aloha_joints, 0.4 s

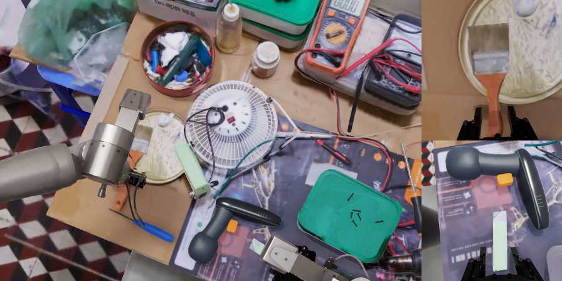R joints -21 42 -32 -112 -17 28 40, 193 -96 17, 12 49 -86, 97 -23 0, 36. L joints -17 54 60 -108 -120 35 68, 249 240 19, 0 0 -100, 5 -100 0, 38. Camera 132 26 1097, 22 7 -97, 31 -95 0
[-0.305, 0.935, 1.051, -1.883, -2.089, 0.616, 1.182, 0.54, -0.365, 0.730, -0.558, -1.959, -0.300, 0.497, 0.701, 0.51]

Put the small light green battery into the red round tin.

[-0.306, 0.936, 1.055, -1.881, -2.088, 0.616, 1.182, 0.54, -0.361, 0.724, -0.561, -1.947, -0.303, 0.488, 0.699, 0.50]
